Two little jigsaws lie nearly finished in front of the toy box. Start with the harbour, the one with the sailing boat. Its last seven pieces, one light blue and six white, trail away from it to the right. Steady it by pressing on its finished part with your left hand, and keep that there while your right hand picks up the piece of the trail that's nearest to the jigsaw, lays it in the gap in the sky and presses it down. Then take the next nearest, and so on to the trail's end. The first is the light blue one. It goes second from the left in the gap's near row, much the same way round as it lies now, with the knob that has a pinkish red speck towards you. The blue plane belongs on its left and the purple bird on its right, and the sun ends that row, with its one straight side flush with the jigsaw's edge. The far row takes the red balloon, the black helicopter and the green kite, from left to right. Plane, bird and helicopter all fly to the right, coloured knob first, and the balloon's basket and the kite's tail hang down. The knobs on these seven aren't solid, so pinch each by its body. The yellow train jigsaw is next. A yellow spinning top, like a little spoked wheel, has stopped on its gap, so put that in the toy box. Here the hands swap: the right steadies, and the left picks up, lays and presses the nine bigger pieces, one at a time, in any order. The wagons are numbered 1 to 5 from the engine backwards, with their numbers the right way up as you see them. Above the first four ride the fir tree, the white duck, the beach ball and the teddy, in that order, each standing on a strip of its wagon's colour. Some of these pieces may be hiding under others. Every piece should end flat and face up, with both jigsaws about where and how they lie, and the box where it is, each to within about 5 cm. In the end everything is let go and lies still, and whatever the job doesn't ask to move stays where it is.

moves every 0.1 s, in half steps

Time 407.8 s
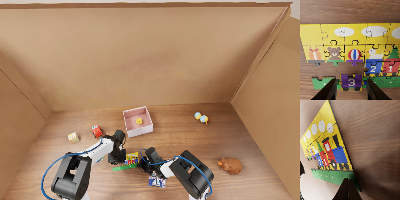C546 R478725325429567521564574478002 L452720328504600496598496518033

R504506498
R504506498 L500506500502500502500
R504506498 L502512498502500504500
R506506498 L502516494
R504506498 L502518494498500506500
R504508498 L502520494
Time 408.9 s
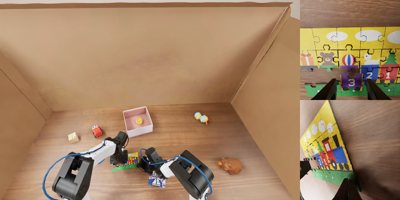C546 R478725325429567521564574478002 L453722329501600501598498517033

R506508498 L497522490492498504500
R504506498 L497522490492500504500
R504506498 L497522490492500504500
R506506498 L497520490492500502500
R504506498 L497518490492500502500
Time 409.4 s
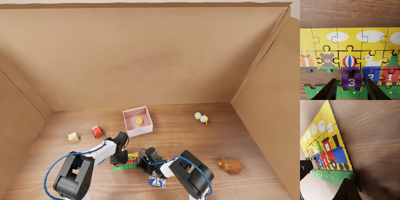C546 R478725325429567521564574478002 L453723328501600500598499518033

R504508498 L498514492
R504506498 L498508494
R506506498 L498504496
R504506498
R504506498
R504506498
R504506498
R506508498
R504508498
R504506498
R504506498 L500490504
R504506498 L498482508498500496500
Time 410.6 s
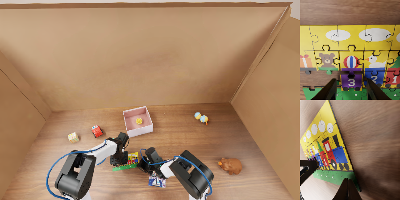C546 R478725325429567521564574478002 L453724327500600497598501518033

R504506498 L495470512500500494500
R506506498 L493460518503500490500
R504506498 L497462524507500490500
R504506498 L501466524511500491500
R504506498 L509474524512500495500
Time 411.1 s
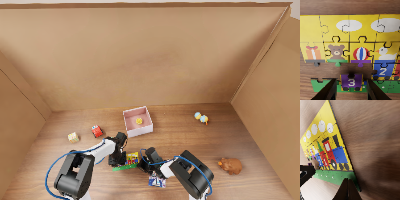C546 R478725325429567521564574478002 L451724325501600492598501518033

R504506498 L509482524512500497500
R504506498 L509488520512500499500
R504506498 L511494519510500499500
R504506498 L509496515510500499500
R506508498 L510500509508500500500
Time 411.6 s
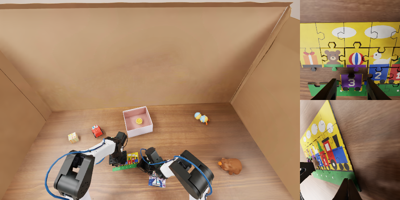C546 R478725325429567521564574478002 L452724327501600495598499517033

R504506498 L508502504
R504506498 L506502504
R504506498 L504502506504498502500
R504506498 L504500506
R504506498 L502500506
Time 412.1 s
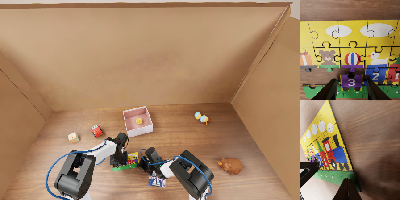C546 R478725325429567521564574478002 L453725327502600496599499517033

R504506498 L502500508
R504506498 L500500508504498504500
R504506498 L500500508
R504506498 L500498506
R504506498 L500498506
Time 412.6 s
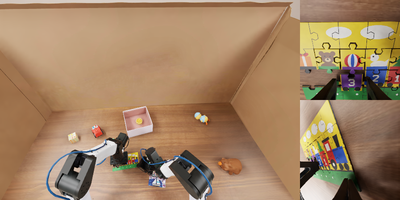C546 R478725325429567521564574478002 L453725327500600497598500518033

R504506498 L500498504
R504506498 L502498504
R504506498
R504506498
R504506498
R504506498
R506506498
R506508498
R504506498
R506508498 L500488508500500496500
R506506498 L497478514
R504508498 L495468512500500492500
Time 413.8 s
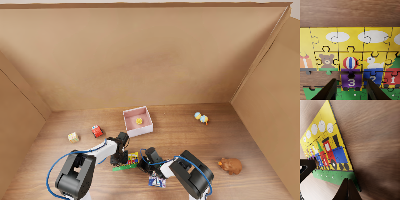C546 R478725325429567521564574478002 L453724329500600498598501518033

R504506498 L492464506499500490500
R504506498 L490472499498500492500
R504506498 L496474502502502492500
R504506498 L502482502504502492500
R506508498 L504490502504502494500
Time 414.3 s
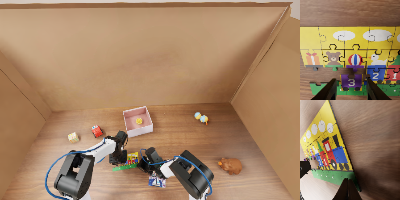C546 R478725325429567521564574478002 L452722328500600496598501518033

R506506498 L504498498
R504506498 L504502496502500498500
R504506498 L504506492
R504506498 L505510488500500500500
R506506498 L505512484
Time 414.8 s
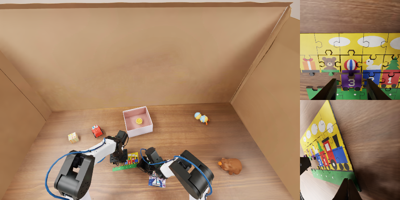C546 R478725325429567521564574478002 L453723330501600499598499518033

R506506498 L501514482
R504506498 L497514482
R504506498 L497514482
R504506498 L497512482494500504500
R506506498 L497512482494500504500
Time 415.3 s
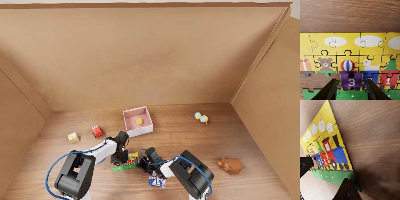C546 R478725325429567521564574478002 L454723330501600500598499518033

R506506498 L495512484
R506508498 L495510486
R504506498 L495508486
R504506498 L495508486
R506508498 L495506488
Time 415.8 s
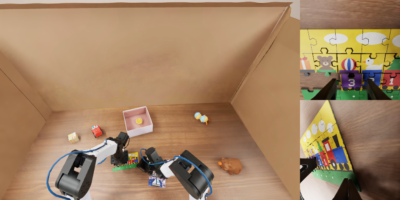C546 R478725325429567521564574478002 L453724329500600499598500518033

R506508498 L496504492
R504506498 L498502496
R506508498
R506506498
R504506498
R504506498
R504506498
R504506498
R506506498 L498490504500500498500
R506508498 L495480510500500496500
R504508498 L493468512500502492500
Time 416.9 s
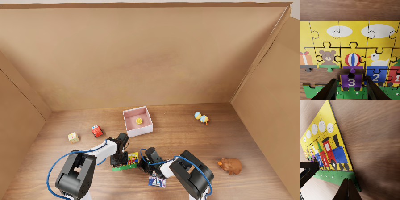C546 R478725325429567521564574478002 L452725326499600495598502518033

R506506498 L495458518503502488500
R504506498 L499458526509500488500
R504506498 L507462528513502489500
R506506498 L513472527513502491500
R506508498 L513482525512502493500
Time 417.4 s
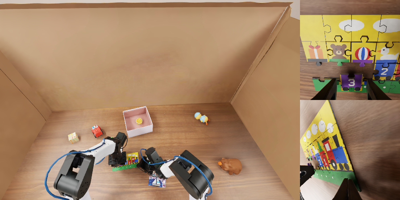C546 R478725325429567521564574478002 L450723325499600492598502518033

R504508498 L515488523512502495500
R504506498 L515494519510502495500
R504506498 L513498517510500497500
R504506498 L513500511508500496500
R504506498 L512502507
